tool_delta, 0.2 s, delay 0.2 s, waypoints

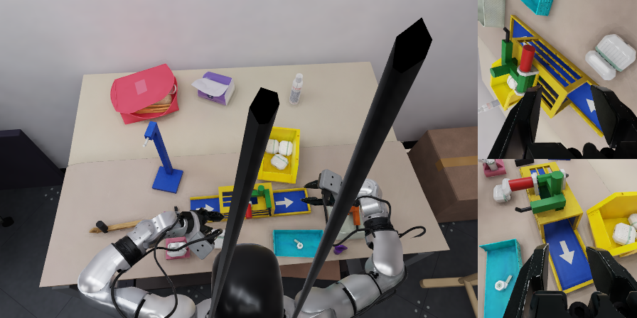R 189 860 381, -77 59 23, 25 -6 97, 35. L -57 883 298, 64 73 25, -62 68 -39, 47. Camera 1004, 0 87 49, 100 -1 0

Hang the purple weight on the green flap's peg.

R479471469483510513501 L500528480498503475506
